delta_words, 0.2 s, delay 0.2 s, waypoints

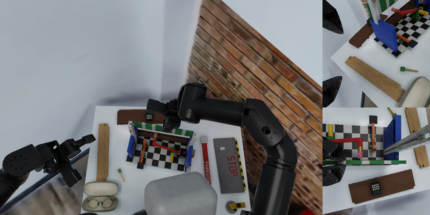R 34 1058 375, -25 97 4, 17 0 98, 8. L -299 1022 281, 31 86 41, -75 48 -45, 85. Camera 1248, 2 91 41, 100 -2 0

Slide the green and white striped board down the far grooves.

R down 24 near 1 tipaway 0 close 8 L right 0 open 1
